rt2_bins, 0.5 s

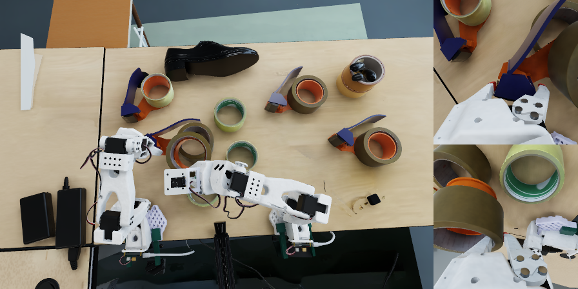R 85 61 127, 21 60 -77, -97 3 -25, 8. L 177 166 118, 31 -3 -95, -55 -82 -16, 53. Camera 6 14 696, 26 -3 -96, -5 -100 2

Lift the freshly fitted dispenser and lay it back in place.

0 129 128 122 124 130 126 255 128 128 128 128 128 128 226
